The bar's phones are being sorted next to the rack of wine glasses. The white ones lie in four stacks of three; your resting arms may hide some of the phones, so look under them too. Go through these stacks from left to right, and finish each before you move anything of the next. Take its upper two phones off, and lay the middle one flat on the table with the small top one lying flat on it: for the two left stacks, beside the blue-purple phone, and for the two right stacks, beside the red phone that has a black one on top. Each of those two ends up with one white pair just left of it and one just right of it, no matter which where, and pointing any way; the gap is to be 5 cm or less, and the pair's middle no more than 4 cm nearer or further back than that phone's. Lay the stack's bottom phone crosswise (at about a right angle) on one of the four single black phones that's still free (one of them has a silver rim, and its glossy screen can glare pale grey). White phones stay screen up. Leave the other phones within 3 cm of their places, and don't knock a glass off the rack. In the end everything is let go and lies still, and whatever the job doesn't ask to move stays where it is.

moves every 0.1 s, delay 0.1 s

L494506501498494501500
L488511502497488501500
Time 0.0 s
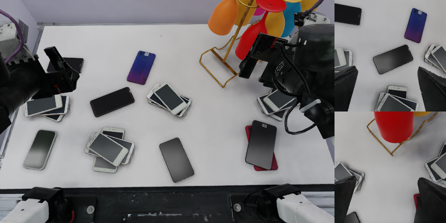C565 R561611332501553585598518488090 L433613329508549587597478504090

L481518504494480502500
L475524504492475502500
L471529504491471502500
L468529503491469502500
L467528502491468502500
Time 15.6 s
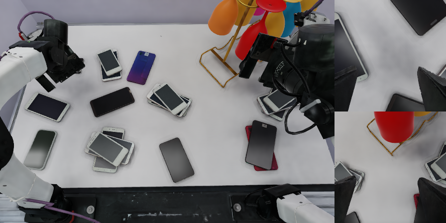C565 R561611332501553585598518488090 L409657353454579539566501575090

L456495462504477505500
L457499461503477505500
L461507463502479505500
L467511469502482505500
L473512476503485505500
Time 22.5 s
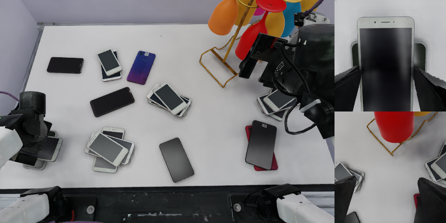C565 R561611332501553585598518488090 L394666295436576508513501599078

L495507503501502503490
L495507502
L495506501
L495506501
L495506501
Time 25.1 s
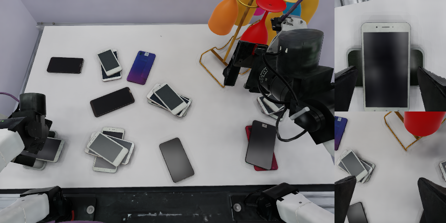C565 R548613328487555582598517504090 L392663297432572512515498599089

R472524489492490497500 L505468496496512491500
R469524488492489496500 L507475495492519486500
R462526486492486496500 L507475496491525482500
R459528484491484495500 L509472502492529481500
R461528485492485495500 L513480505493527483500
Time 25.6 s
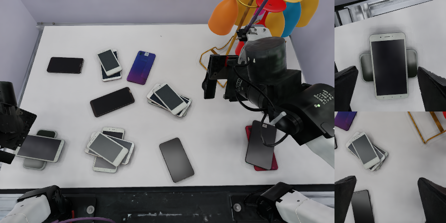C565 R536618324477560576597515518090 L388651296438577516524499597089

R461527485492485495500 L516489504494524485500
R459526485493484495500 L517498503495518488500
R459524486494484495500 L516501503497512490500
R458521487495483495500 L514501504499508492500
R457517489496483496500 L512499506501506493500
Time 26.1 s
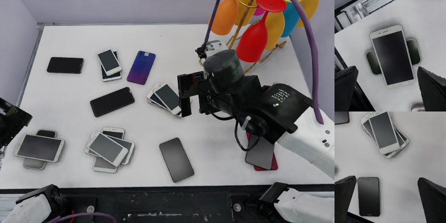C565 R519629317466571562592511537090 L389647296449584520542504591089

R455513490497483497500 L511498506502505494500
R453509491499483498500 L510497507502504494500
R451505492500482499500 L508498506502503495500
R451505492500482499500 L506499504502502496500
R451506492500482498500 L505501502501502497500
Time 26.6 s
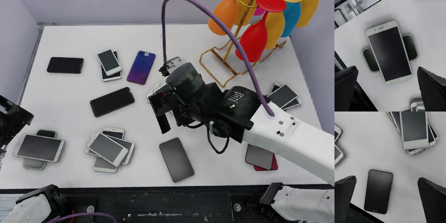C565 R504638311460577550583508555090 L391647298453585523545500589089

R451507491499482498500 L503501500
R451508490499481497500
R452508490499481497500
R453509490500481497500
R454510488499481497500
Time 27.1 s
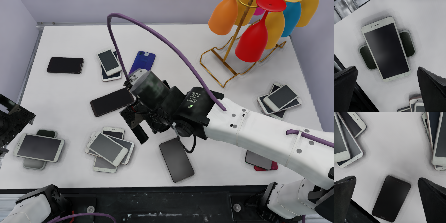C565 R489643307456581539571505570090 L392647298456586524546499589089

R455512488499481496500
R455512487499481496500
R456514486499481495500
R459516485499481494500
R460517484499481493500
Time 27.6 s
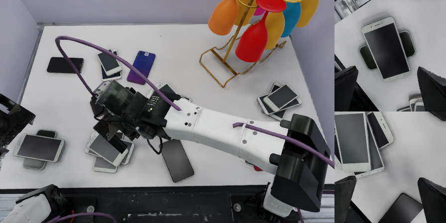C565 R471650303453583528555503583090 L392647298456586524546499589089

R462517485499481493500
R474512488499486495500
R479511489499487495500
R483510490499488495500
R479509491499488496500
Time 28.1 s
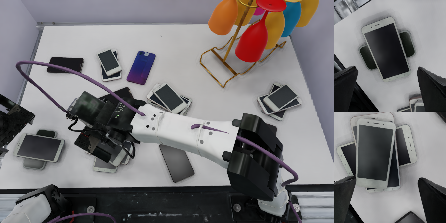C565 R458656299453587519538501592090 L392647298455586524546499589089

R484510492499491496500
R491512490499492496500
R494511492499494496500
R495509494499495498500
R494509496499495498500
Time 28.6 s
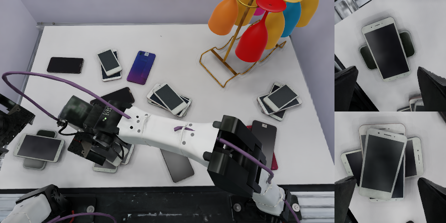C565 R454660297455588516532500595090 L392647298455586524546499589089

R495509496499495499500
R493509496499496499500
R493506496499496500500
R493505496499497500500
R493503497500497501500
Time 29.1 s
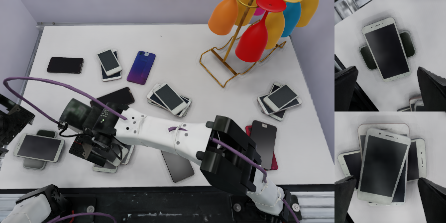C565 R454664297457589514530500595090 L392647298455586524546499589089

R493501498500497501500
R493500498500497501500
R494501498
R494500498
R494499498
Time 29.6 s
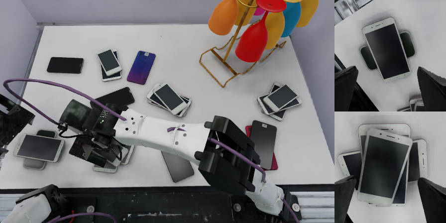C565 R453664297457589514529499596090 L392647298455586524546499589089

R495499498
R497499498
hold
hold
hold
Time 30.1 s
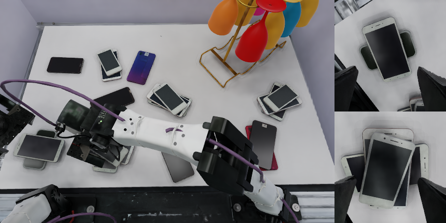C565 R452664296456589513527500596090 L392647297455586524546499589089

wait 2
R500507499
R499511499
R499514498
R500516498
R501516498
R503518498
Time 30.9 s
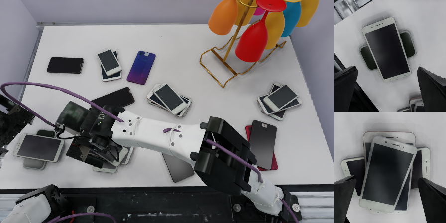C565 R450666296454588513527500596090 L392647298455586524546499589089

R505519498
R506521498
R506520498
R507518498
R507515498
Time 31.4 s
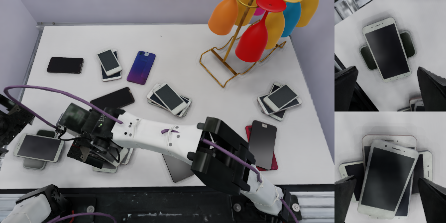C565 R450668296454588513527500596090 L392647298455586524546499589089

R507513497
R507512498
R507512498
R507512497
R506510498
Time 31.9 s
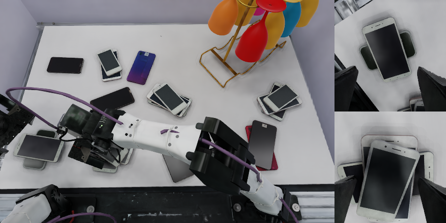C565 R450670296455588513527500596090 L392647298455586524546499589089

R503505499
hold
hold
hold
hold
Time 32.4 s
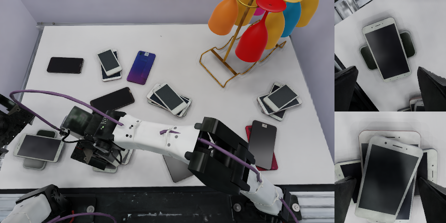C565 R451672296456589512527500596090 L392647298455586524546499589089

hold
R501500500500501500460
R501500500500501500460
R501500499499501500460
R501500499499500500460
R501500499499500500460
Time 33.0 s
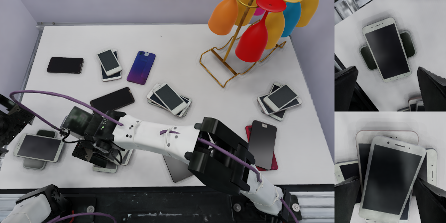C565 R451672296456589513527500596077 L392647298455586524546499589089

R501500499499500500460
R501492499
R501485499
R501470500
R502455500
R507445509500503500490 L504500501500502500500
R507438520501504504490 L509501501500505500500
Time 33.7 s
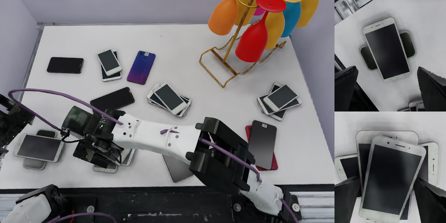C565 R454670295460591511527500596077 L392647298455586524546499589089

R510436528502506505490 L513502501500507500500
R511442529502506506490 L512501500500507500500
R515443536504508507490 L519501501500511500500
R516445539504508508490 L525503501499514500500
R520447542505508509490 L532505501499518499500
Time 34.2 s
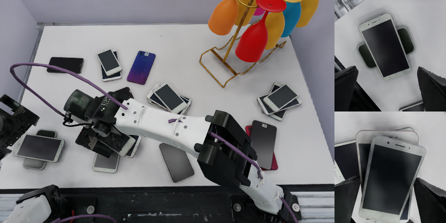C565 R459664302464593512534501594077 L396647298456586527552499585089

R522448546505509509490 L534505499498519499500
R523450548506509509490 L533505498498519499500
R525456546506509508490 L535506497497519498500
R526461543505508507490 L535507496497519498500
R526464541505507506490 L535508495496519498500
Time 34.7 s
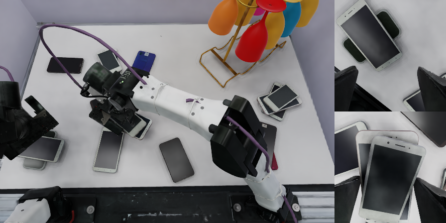C565 R469659319465592518548501588077 L409649299464585538572499569089

R526464542505507507490 L535508495497519498500
R526464543506507506490 L535508495497519498500
R527464543506506506490 L535508495497519498500
R527464544506506506490 L535508496497519498500
R526464544507506506490 L535508496497519498500
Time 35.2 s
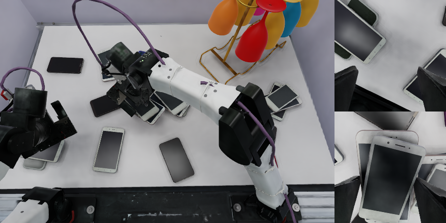C565 R480659333468592522559502581077 L421651299474586545587501549089

R525464545507506506490 L535508497497518497500
R523464547507506506490 L535508498497518497500
R521464549507506506490 L536508500497518497500
R521469550507506505490 L537509500498519497500
R524477548506506503490 L537509500498519497500
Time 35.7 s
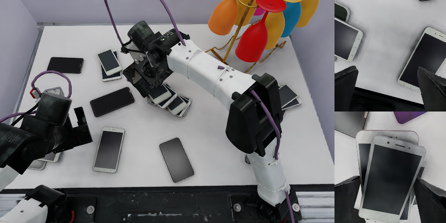C565 R490654348468590528569502573077 L433653298485586548596501528089

R527483545504506502490 L537510499498519498500
R527483545504506502490 L537509499498519498500
R527482545505507502490 L537509500498520498500
R527482546506507502490 L536511500498519498500
R527487543505506502490 L534515499498518498500
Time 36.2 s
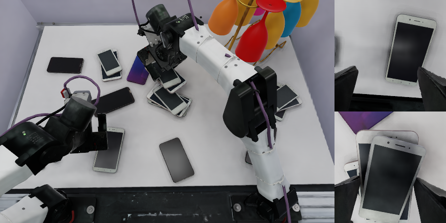C565 R500657363472591531577502564077 L445657298496588548600502505089

R527492542505506502490 L533518499498517498500
R525503537505505501490 L524519499499513497500
R522509532505504501490 L517519500499508497500
R513502524506502501490 L511513500500505497500
R506503521507500502490 L510506500499504497500
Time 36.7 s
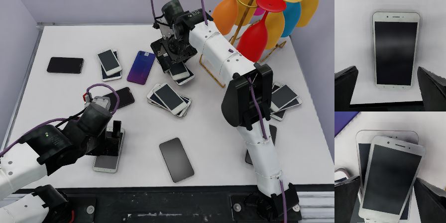C565 R509664374476591532583502556077 L450664298501588547600502493089

R502506517507499502490 L510502500499503497500
R502509515507499502490 L509501499499503498500
R502505515507499502490 L508501498499503498500
R501496518509499503490 L507501497498503498500
R500488520510499503490 L506501498498502498500
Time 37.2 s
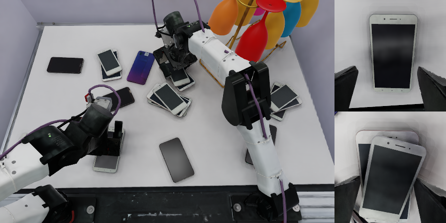C565 R509674373476592531583502556077 L452664299503588548600501492089

R502487516508499503490 L504501498
R504488513506499502490 L503500499
R504491512506499502490 L502499500
R504494512506499501490 L501498501
R504496512506499501490 L500498501
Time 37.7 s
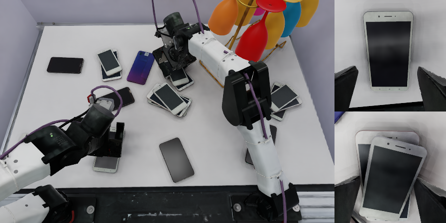C565 R508675375475591533583502556077 L453665298505589546600500490089

R504498512506499501490 L500498501
R504498512505499501490 L500498501
R504498512505499501490 L500498501
R504498512505499501490 L500498501
R504498512505499501490 L500498501
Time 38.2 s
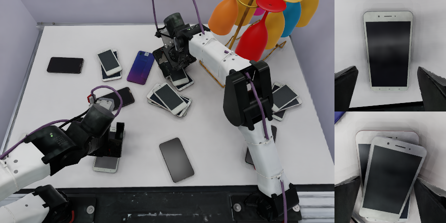C565 R508675375475590535583502556077 L453665298505589546600499490089

R504498511504499501490 L500498501
R505498510503499500490 L500498501
R505498509503499500490 L500498501
R505498509503499500490 L500498501
R504498508
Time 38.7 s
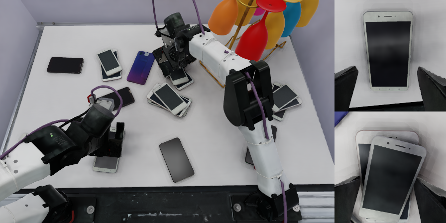C565 R508675376474589536582501557077 L453665298505589546600499490089

R503498506
R501498503
R499498501
R498498500
R498498500
R498498500
R498498500
R498498500
R498498500
R498498500
R498498500
R498498500
R499496500500500500514 L500508501
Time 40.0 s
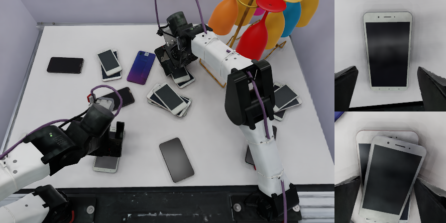C565 R510675378474589537582501557077 L453664298505589546600499490089

R500494500500500500514 L500516501501501500500
R501485501500500500514 L500518501
R500477500 L499520499
R501469497 L498516499
R502468494497501499500 L499512500
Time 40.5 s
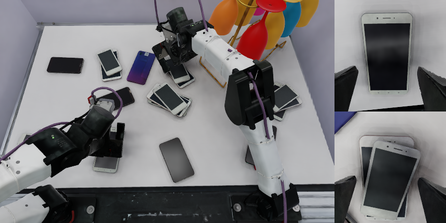C565 R508668381472587541582499558090 L453667298506588547599498490089

R503472484495499498500 L498511499
R503478478494498498500 L498511498
R504485473492497497500 L497511497498501502500
R503481475494497498500 L497511497498501503500
R501478479496498499500 L497510497498501502500
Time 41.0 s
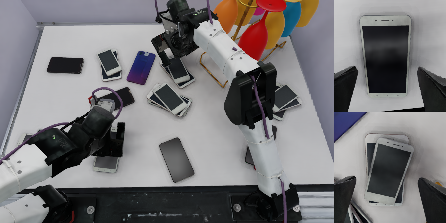C565 R510662378473589538581499559090 L453668298506588547599499490089

R498475481498497501500 L498505498
R497473481500497502500
R497472481500497502500
R497474480500497502500
R495476482501497503500
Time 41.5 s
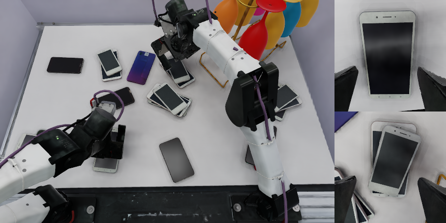C565 R509659375473589536579498562090 L453670298505588546599500489089

R496482480499497502500
R497484483499497502500
R497483488500498503500
R498483489500499503500
R498483490500500503500
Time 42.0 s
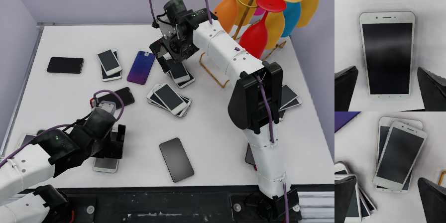C565 R509659372473590535577499564090 L453669298506588547599499489089

R498482491500500503500
R498482491500500503500
R498484492
R499489494
R500498495
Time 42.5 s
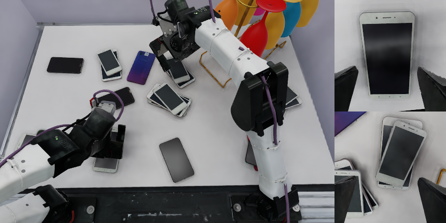C565 R508653370470588537576499565090 L453669298506588547599499489089

R501506496
R502509496497501499500
R502507498
R501506499
R500503500
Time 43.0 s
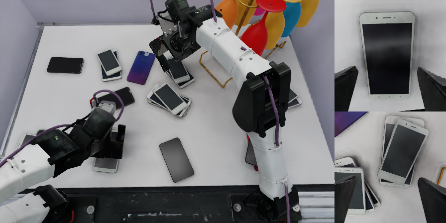C565 R508654369470589535576500565090 L453669298506588547599499489089

R500503501
R500503501
R500503501
R500502501
R500503501
R500503501
R500503501
R500502501
R500502501
R500502501 L502504503
R500502501 L504507505500499500500
R500502501 L504508505
R500502501 L504509504
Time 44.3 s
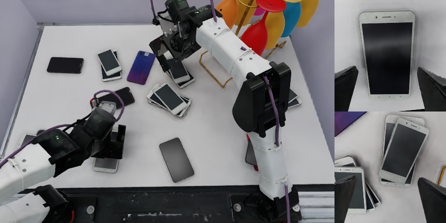C565 R508654369470589535576500564090 L453670298505589546599500489089

R500502501 L503509504
L503511504
L501511502
L501511502
L501510502
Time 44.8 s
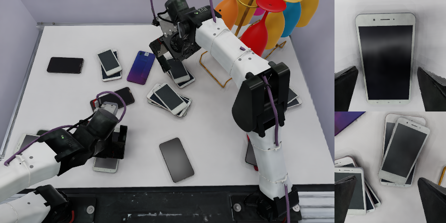C565 R508654369470589535576501564090 L453673298505589546599500489089

L501508503
L501507502
L501505502
L501504502
L500505501
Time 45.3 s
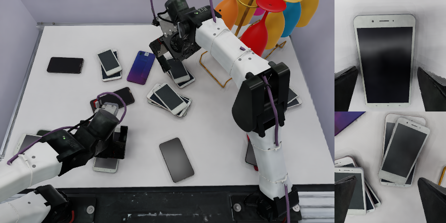C565 R508654369470589535576501564090 L454674299506588546599500489089

L500505501
L500504500
L500502501
hold
hold
